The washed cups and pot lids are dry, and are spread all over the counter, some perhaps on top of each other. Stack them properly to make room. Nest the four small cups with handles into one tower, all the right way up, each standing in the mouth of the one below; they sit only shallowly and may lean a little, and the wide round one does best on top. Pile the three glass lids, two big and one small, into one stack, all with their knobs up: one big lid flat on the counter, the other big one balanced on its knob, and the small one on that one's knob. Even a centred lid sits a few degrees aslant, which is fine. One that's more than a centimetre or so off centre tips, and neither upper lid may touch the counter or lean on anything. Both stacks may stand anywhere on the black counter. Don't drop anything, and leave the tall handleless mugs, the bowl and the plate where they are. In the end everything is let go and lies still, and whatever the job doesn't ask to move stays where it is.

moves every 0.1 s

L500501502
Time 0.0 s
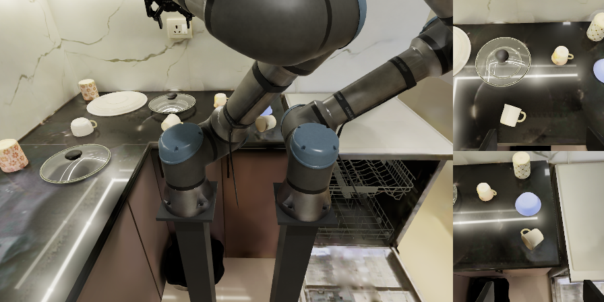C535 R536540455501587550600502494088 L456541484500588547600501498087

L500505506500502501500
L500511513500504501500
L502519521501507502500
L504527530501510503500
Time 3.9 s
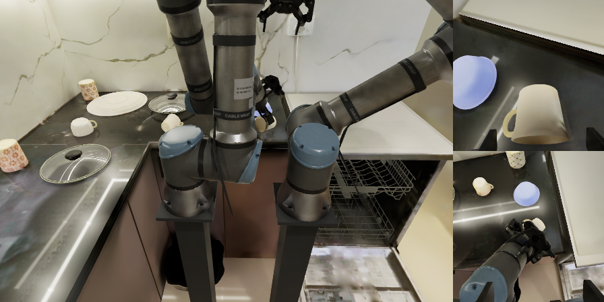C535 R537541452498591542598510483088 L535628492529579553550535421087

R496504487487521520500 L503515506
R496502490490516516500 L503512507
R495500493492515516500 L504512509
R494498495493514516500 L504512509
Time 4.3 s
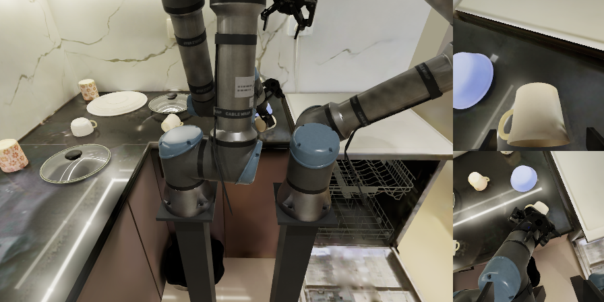C535 R536542450490593535592522467088 L536632494528580553550535421087

R494498496494513514500 L504511508
R494496498494513515500 L504511508
R493495499495513515500 L504510508
R493494500495512515500 L504510508
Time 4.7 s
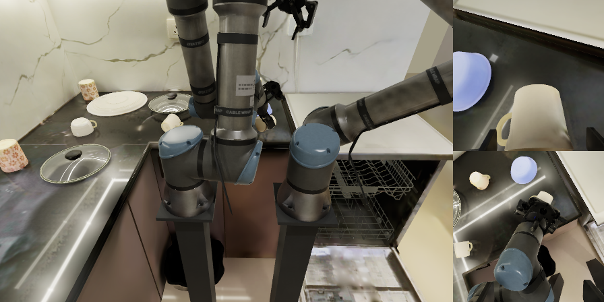C535 R535541449482593532584531456088 L537635495528580553550535421087

R494495501496510512500 L503508508
R495494502497509512500 L503508507
R496493502498508511500 L503507507
R496493503498508511500 L503507506
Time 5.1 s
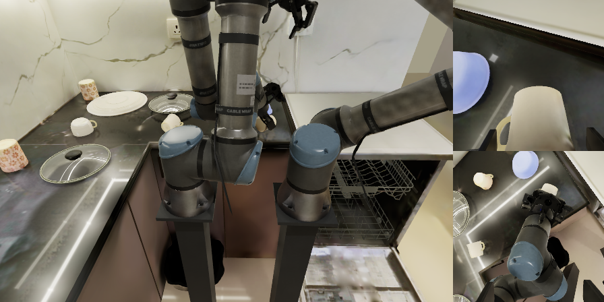C535 R533539449475592531577538448088 L537637497528580553550535421087

R496493503498507510500 L503506506
R496493503499507510500 L502506506
R497495503499505507500 L502505505
R498495503499505506500 L501503504
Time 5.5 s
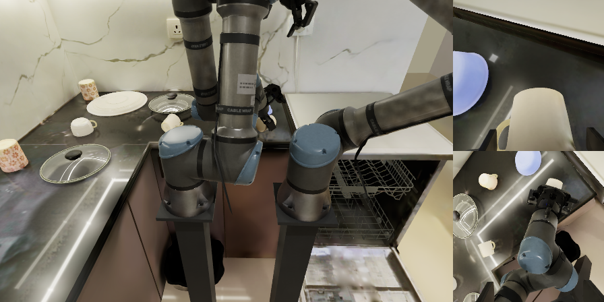C535 R533537450469590531570544444088 L538638498528580553550535421087

R498495502499504506500 L501502503
R498496502499504505500
R499496502500503505500
R499496503500503504500
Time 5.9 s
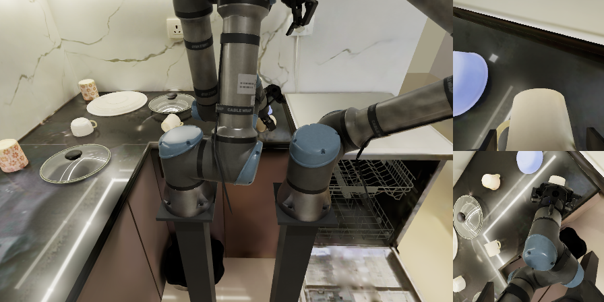C535 R532536450466589532566547441088 L538639498528580553550535421087

R499497503500503504500
R499497502500503504500
R499497502500503504500
R499497502500502504500
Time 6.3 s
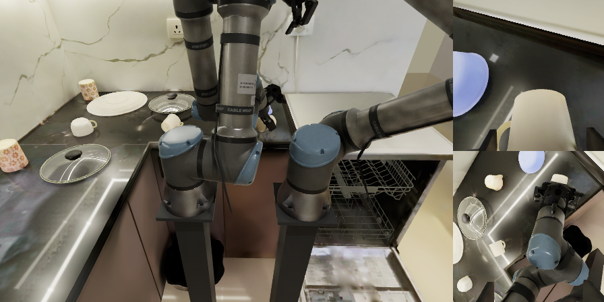C535 R532535451464587533563549440088 L538639499528580553550535421087

R499497502500502504500
R499496502500502504500
R499496502500502503500
R499497502500503503500
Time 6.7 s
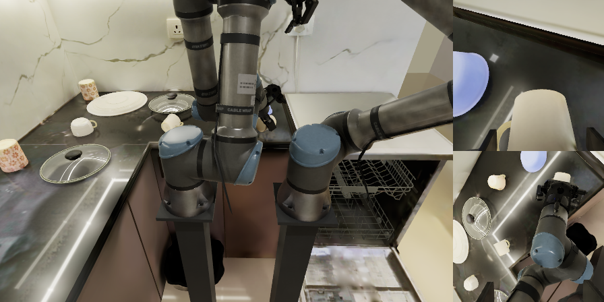C535 R532534451462586534561551439088 L538639499528580553550535421087

R499497502500503503500
R499498502500502503500
R499499501
hold
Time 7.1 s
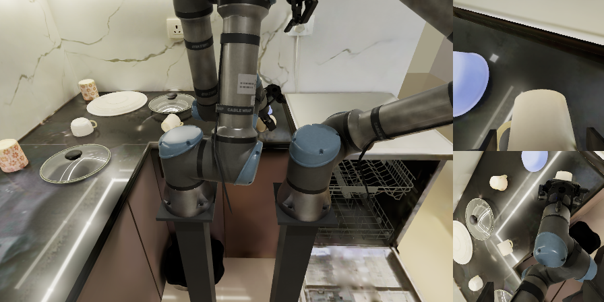C535 R532534451461585534559552438088 L538639499528580553550535421087

hold
hold
hold
hold
hold
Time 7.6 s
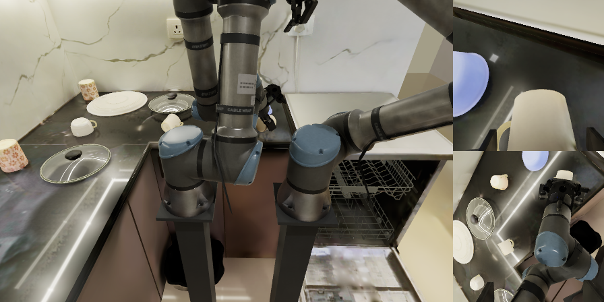C535 R532534452460585535558553438088 L538639499528580553550535421087

L500499500500500500460
L500499500500500500460
L500499500500500500460
hold
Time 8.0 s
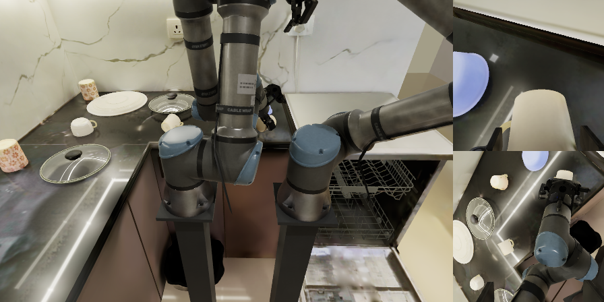C535 R532534452460585535558553438088 L538638499528580553550535421072

L500500500500500500460
L500500500500500500460
L500500500500500500460
L500500500500500500460
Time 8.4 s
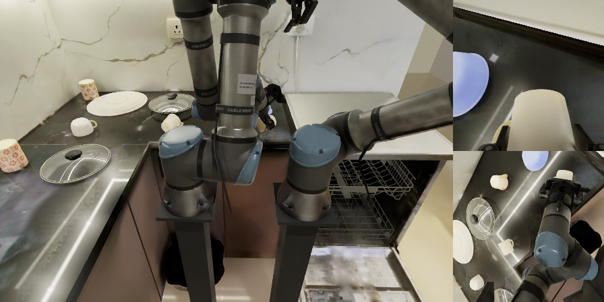C535 R532534452460585534558553438088 L538638499528580553550535421066

L500494500
L500488500
L500482500
L500478500
L500476500495495497490
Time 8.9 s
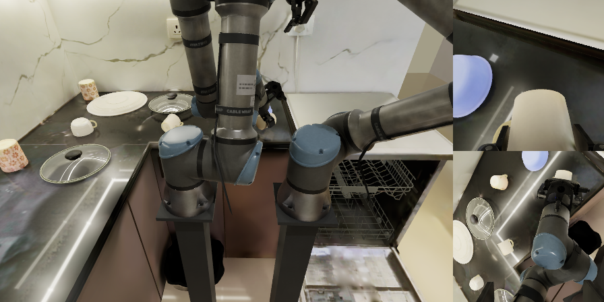C535 R532534452460585534558553438088 L538635498528580553550535421066

L500476500490491494490
L500476500485487491490
L500476500481484489490
L500476500480482488490
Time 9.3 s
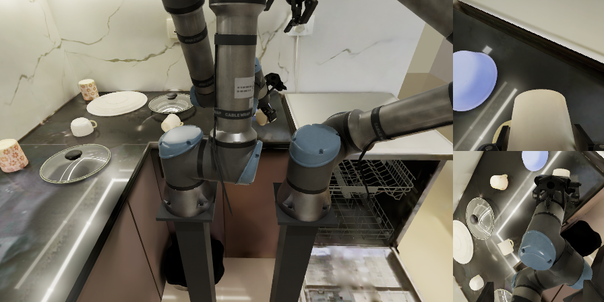C535 R532534452460585534558553438088 L538630498529583548557525422066

L500475500479482487490
L500475499478481487490
L500475499478481487490
L500480500483486490490
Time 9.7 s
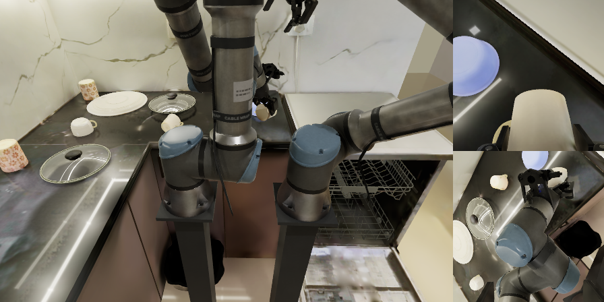C535 R532534452460585534558553438088 L538624498532588536572503430066

L500486500489490493490
L500491500494494496490
L500495501497497498490
L500497501
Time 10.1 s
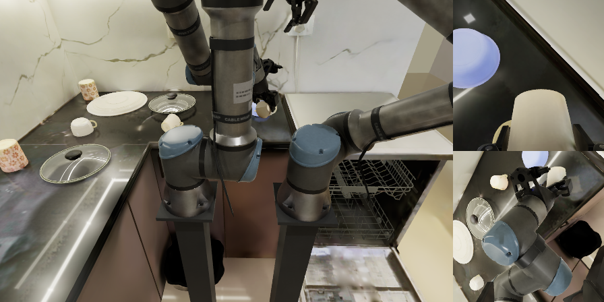C535 R532534452460585534558553438088 L538621498534589532576494435066

L500498501
hold
hold
hold
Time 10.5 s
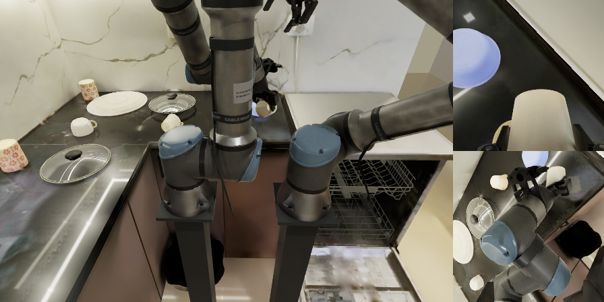C535 R532534452460585535558553438088 L538621498534589531576494435066

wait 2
L500502500499499500490
L501504500497497498490
L502507500492493496490
L503512499486488493490
L504515499480482491490
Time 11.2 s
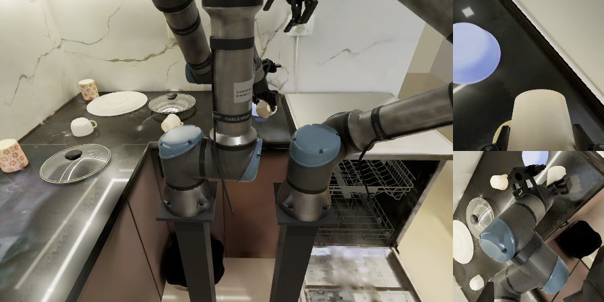C535 R532534452460585535558553438088 L539622498535589528579488440066

L505519498474477489490
L506520497469472487490
L507521496464467486490
L508521496460463486490
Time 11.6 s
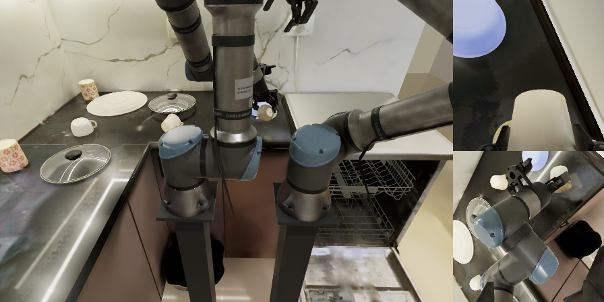C535 R532534452460585535558553438088 L540627498540591515587468464066

L508520496456459487490
L508518496453457488490
L508515496451455489490
L508512497449454490490
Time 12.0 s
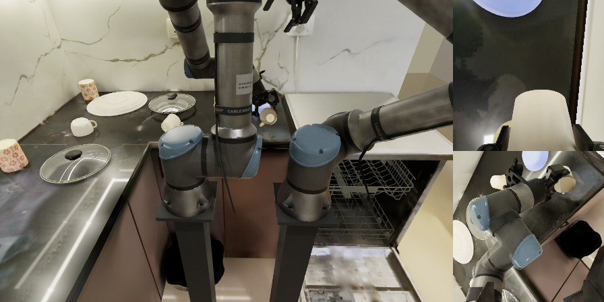C535 R532534452460585535558553438088 L542631497548588496588453511066

L508508498448455492490
L508505500448456493490
L507502502449458495490
L506500503452460497490
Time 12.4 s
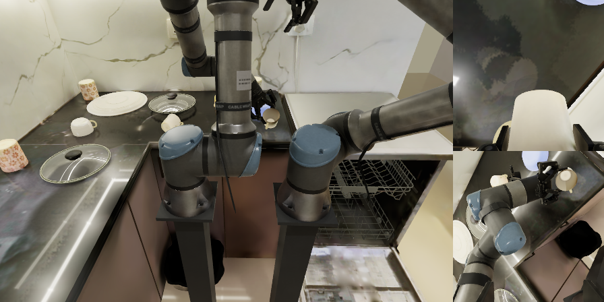C535 R532534452460585535558553438088 L544633497558579480571463559066

L505499504455464498490
L504498505459468499490
L503497505464473499490
L503497505471478499490
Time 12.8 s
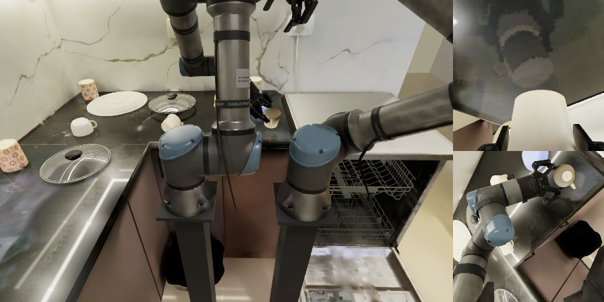C535 R532534452460585535558553438088 L545632498566569471550487585066

L502497504479484500490
L501498503486490500490
L501499501492494500490
L500500501495497500490
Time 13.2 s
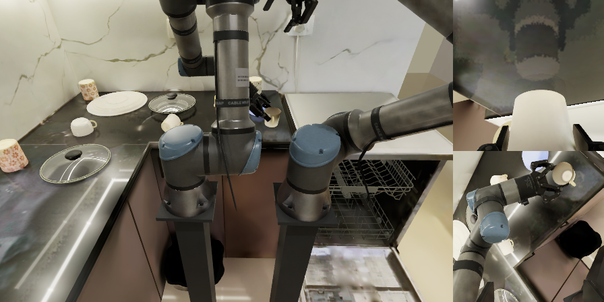C535 R532534452460585535558553438088 L545632499569565469541499591066

hold
hold
hold
hold
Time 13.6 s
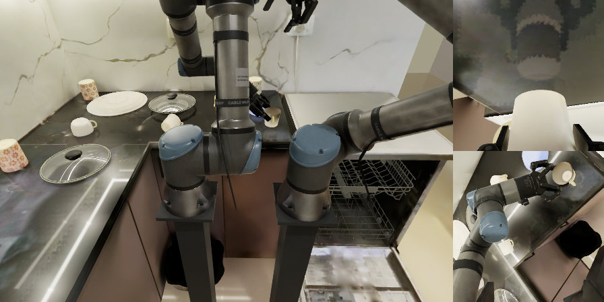C535 R532534452460585535558553438088 L545632499570564468540501592066

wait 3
L500502499
L500503500
L500505500
L500506499
L500506499
